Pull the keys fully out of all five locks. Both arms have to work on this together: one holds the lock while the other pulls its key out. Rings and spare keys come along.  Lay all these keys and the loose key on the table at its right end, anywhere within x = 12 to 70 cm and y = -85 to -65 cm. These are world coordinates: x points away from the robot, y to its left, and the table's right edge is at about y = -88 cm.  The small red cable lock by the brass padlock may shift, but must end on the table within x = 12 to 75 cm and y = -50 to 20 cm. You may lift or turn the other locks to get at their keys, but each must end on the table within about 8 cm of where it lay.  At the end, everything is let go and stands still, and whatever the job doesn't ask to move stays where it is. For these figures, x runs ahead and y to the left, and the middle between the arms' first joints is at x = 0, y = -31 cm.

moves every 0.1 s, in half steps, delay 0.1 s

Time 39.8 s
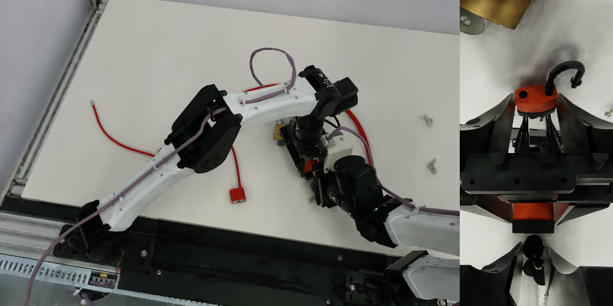C560 R553714351473563573594501533022 L550714360506600496595495531047

R524502474504508497490 L502490498
R530500461504508497490 L502490498
R533498454504510497490 L498490502
R533496452504510497490 L495492509
R533498454501510496490 L494492511
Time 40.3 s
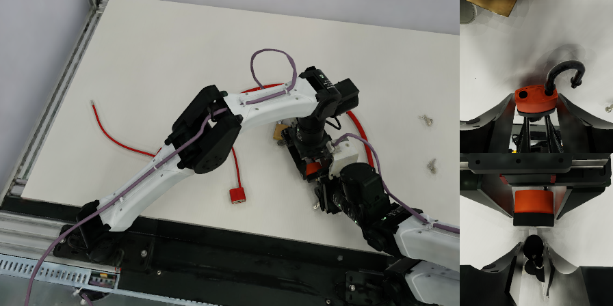C560 R555711347472561574594502534022 L551713358508599493595494530047

R534512458495510493490 L494492511
R534524462493510491490 L494492511
R532530471490510489490 L496492511
R529532477492510489490 L498490512506498501490
R520522489497508492490 L498488512506498501490
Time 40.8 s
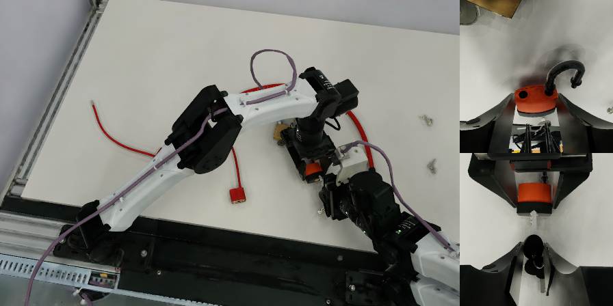C560 R556708342471559575594502534022 L551714358508599493595495530047

R512512498501506496490 L498488512506498501490
R510510500502506498490 L498488512506498501490
R510510500502506498490 L498488512506498501490
R510508500502506498490 L500488514506498499490
R510506500504506497490 L500488514506498499490
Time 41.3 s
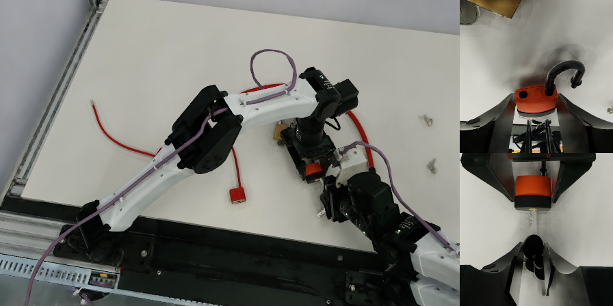C560 R557709342472561574594501534022 L551714358508599493595495530047

R510504500504506497490 L500488514506498499490
R510504500504506497490 L498488514506498499490
R510504500504506497490 L498488512506498501490
R510504500504506497490 L498488512506498501490
R510504500504506497490 L498488512506498501490
R510504500504506497490 L500488514506498499490
R508506501502506498490 L500488514506498499490
R506506499 L500488512506500499490
R504504501 L500488512
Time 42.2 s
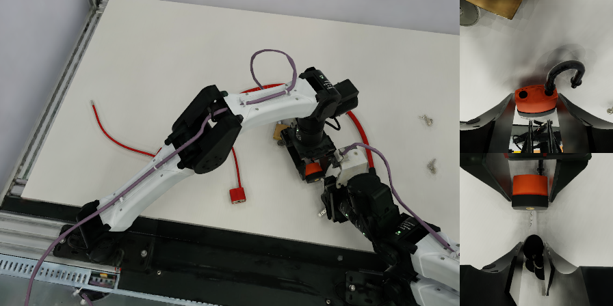C560 R557709342474560575595500533022 L551714358507599493595495530047

R504504499 L500488512
R504506499 L500488512
R504506499 L502488512
R504504499 L502488512
R504506499 L502488510
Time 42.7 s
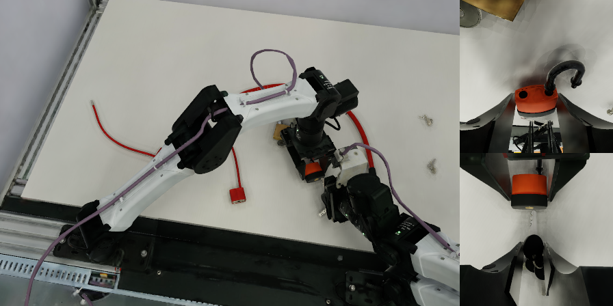C560 R557709342474560576595500532022 L551714358507600494595495530047

R504506499 L502488510
R504506499 L502488510
R504506499 L502488510
R504506499 L502488510
R502504502 L504488510
L503488508
R499498504 L503488508
R499496504 L503490506
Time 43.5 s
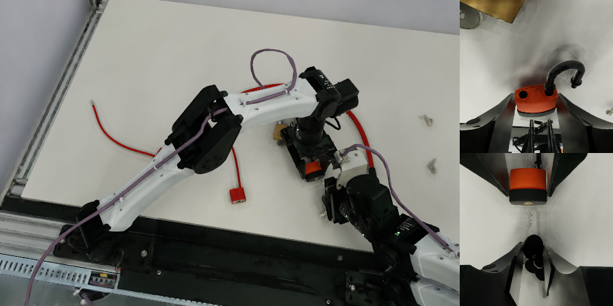C560 R558710341475561575595499532022 L551714359507600495595495530047

R499496504 L501490506
R498496502 L503490506
R498496502 L503490506
R498496502 L503490506
R498496502 L501490506
R498496502 L501490506
R498496502 L501490504
R498496502 L501490504
R498496502 L501490504
R500488498 L501490506
R503482493 L501490504
R511458490 L501500504
R520442487 L501510504
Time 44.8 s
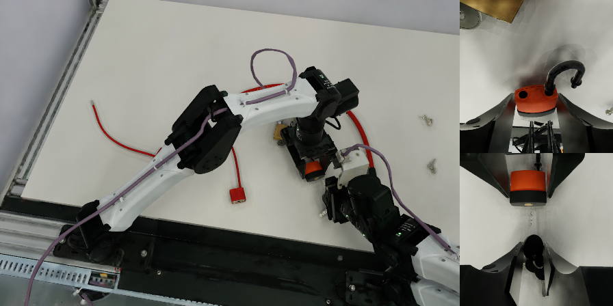C560 R558709341475559576595500531022 L551714359507600495595495530047

R539414490 L503516504
R550392494493500497490 L498524500
R573414490489504494490 L498522500
R580444481487502492490 L496520501
R581484477483502493490 L496510501500498500518
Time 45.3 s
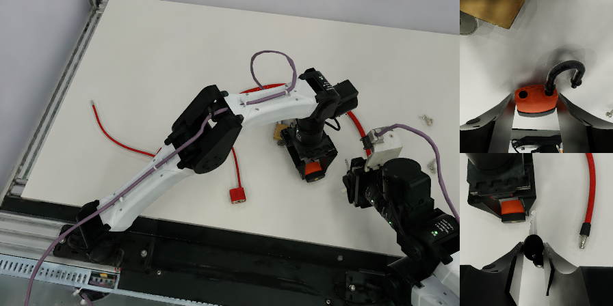C560 R568690344480554582598502522022 L551715359508600495595494530047

R577504478483502495490 L496506501500498500518
R570506483489500498490 L498502498500498500517
R565502490494500499490 L494500499
R568500497498502500490 L489470496
R571502501500502502490 L483440495
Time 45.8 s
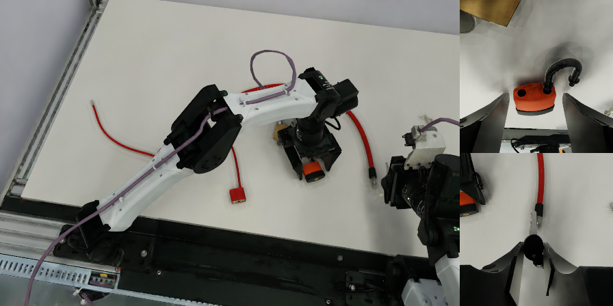C560 R588691342496560580600500505022 L551714359509600496595493530063

R586506507500506502490 L461386498507506505500
R599506513504508501490 L439342502515512508500
R613508521508510499490 L409360514528522514500
R626510527512510498490 L382402525540530520500
R616516532513504494490 L381466565549546527500
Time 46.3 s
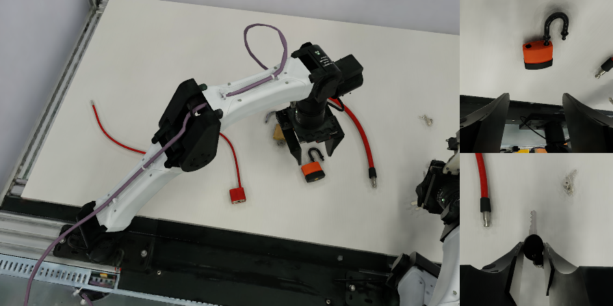C560 R609698340509565575599504485022 L546692359510599504596489524063

R609518535517498491490 L397516603556560532500
R591514538518490487490 L460554644550566524500
R583514537520486487490 L504576663542566520500
R571524527517486489490 L528590635528552514500
R569522529516486487490 L536612602520538513500
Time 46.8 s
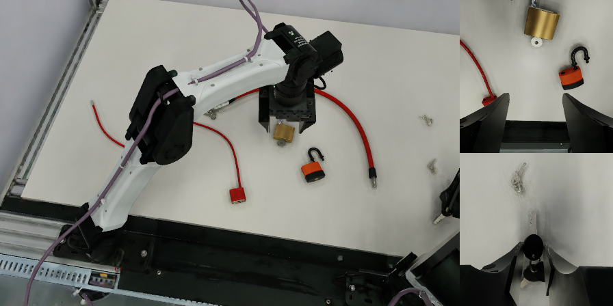C560 R627710340512567573597507478022 L533688376506596527600496492063

R562506531518486485490 L523616555510524513500
R554492534518486485490 L519602533507516509500
R530492522511488492490 L514578524505508505500
R514492514508490497490 L506566515503504508500
R503492508506492499490 L502560510501502508500
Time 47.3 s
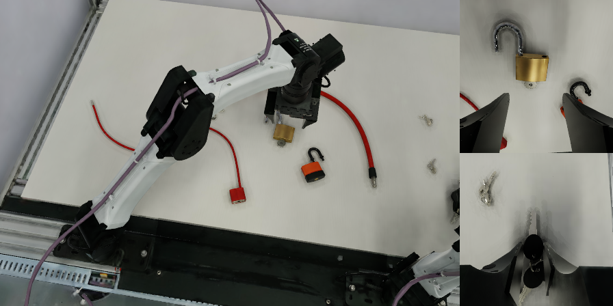C560 R636714344514562577598502481022 L538698385509594532598498479063

R501492506504492501490 L497558509500502510500
R501492506504492501490 L495556507500502510500
R501492506504492501490 L495556507500502510500
R501492506504494501490 L495556507500502510500
R501492506504494501490 L495556507500500510500
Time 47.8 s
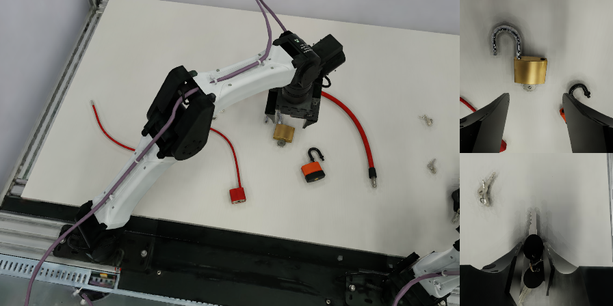C560 R636714344514562577598501481022 L538699385509594533598498479063

R501492506504494501490 L495556505500500510500
R501492506504494501490 L495556505500500510500
R501492506504494501490 L495556505500500510500
R501492506504494501490 L495556505500500510500
R501492506504494501490 L495556505500500510500
R501492506504494501490 L494552503500500510500
R499492504 L494538501499502506500
R494496503 L498514500
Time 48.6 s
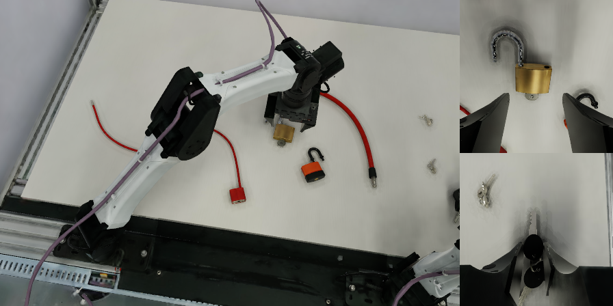C560 R637713344513561578599501483022 L537705386505595532598502479063

R494496503 L504496501
R494496503 L506488501
R496496503 L504488501
R496496503 L504488499
R496498503 L504488499
R496498503 L504488499
R496498503 L504488499
R496496503 L504488499
R496496503 L504488499
R496496501 L504488499
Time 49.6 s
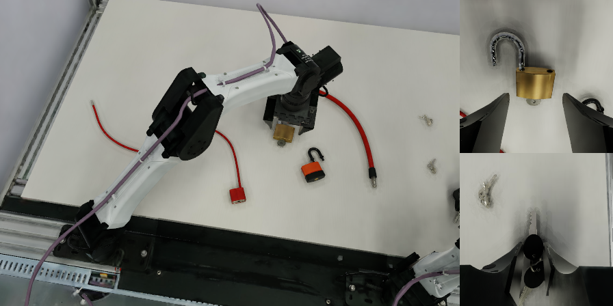C560 R637713344512561578599501484022 L537707386505595532598503479063

R496498501 L502490500
R496498501 L502488500
R496498501500500502517 L505506503500506498500
R496498501500500502517 L505522505499510496500
R496498501500500502516 L505536507499512496500
R496498501 L503546506498512498500
R494480501 L505540507497508496500
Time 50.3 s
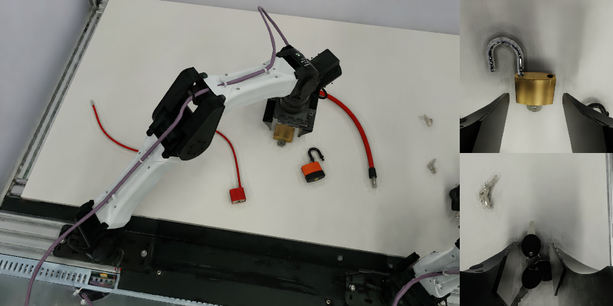C560 R637713344512561579599501484037 L537710386505594533597503475063

R490464504 L509540507497506494500
R471428509 L505548503495502497500
R454400513504500501500 L502554500493502497500
R408414519505502503500 L500544498494500499500
R378444519505508507500 L500540498494500499500
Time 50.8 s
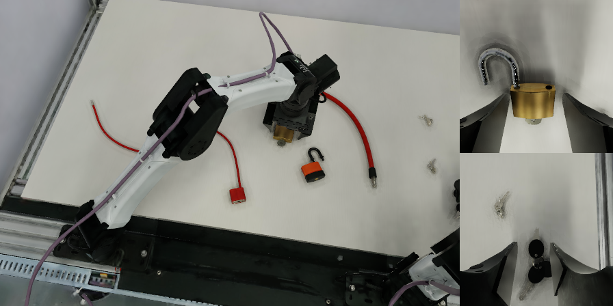C560 R634701347513556582599498486037 L538714388508594534596502472063

R363490516502512512500 L496518499
R365528505499518518500 L492500499494498501500
R391540499497524517500 L492500499494498501460
R413534502498528512500 L492500499494498501460
R430526503501530508500 L492500499494498501460
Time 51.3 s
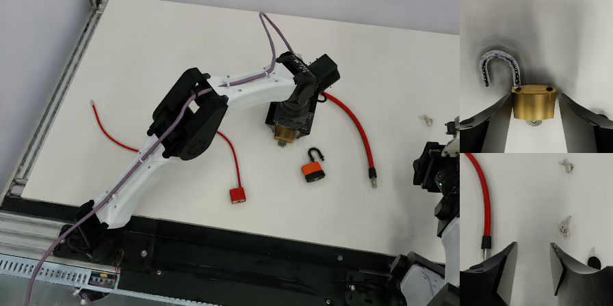C560 R606692353507549587600499493037 L539714388508594534596502471051

R440518507505532503500 L494500499496498501460
R447514510508532501500 L494500499496498501460
R450506514510532498500 L494500499496498501460
R448502518514532498500 L497448494495500497490
R447500521516534497500 L500398490495500493490
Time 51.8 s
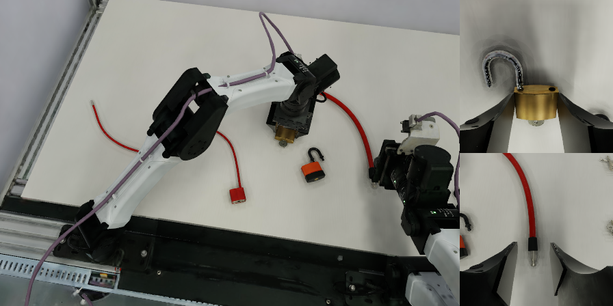C560 R586695356506549587600501492037 L538714388508594534596502471048

R435496524518534497500 L500382490493500493490
R428488530524536498500 L508374497498500488490
R413472540530536499500 L506404499500500490490
R399454552539536502500 L495438495497500494490
R384446559543536505500 L495454495
